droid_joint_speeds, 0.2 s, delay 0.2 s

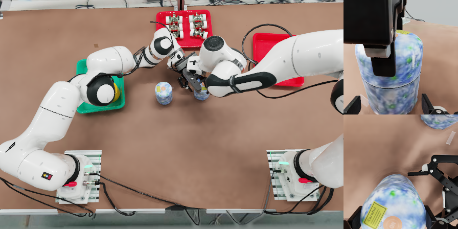R joints 28 21 19 -121 -13 141 -67, 396 -105 91, 1 0 -100, 85 53 1, 87. L joints -23 80 -31 -49 -31 102 120, 422 -87 31, -71 -57 -42, -63 78 0, 89. Camera -62 34 1051, 31 2 -95, -2 -100 -3

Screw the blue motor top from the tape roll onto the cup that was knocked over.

[0.00, 0.00, 0.00, 0.00, 0.00, 0.00, 0.00, 0.48, -0.04, 0.01, -0.02, -0.07, -0.01, 0.10, 0.01, 0.00]
